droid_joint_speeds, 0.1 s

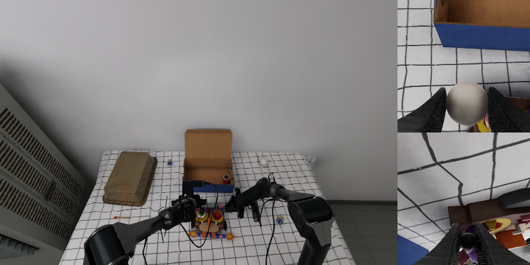R joints 13 110 -54 54 51 69, 280 -91 45, -10 63 -77, -98 5 18, 14. L joints -50 90 -52 38 38 -80, 288 90 121, 53 -1 -85, 4 -100 3, 38. Camera -67 48 936, 69 1 -73, 1 -100 0

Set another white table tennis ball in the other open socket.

[0.00, 0.00, 0.00, 0.00, 0.00, 0.00, 0.92, -0.34, 0.20, -0.20, 0.00, -0.01, 0.06, 0.67]
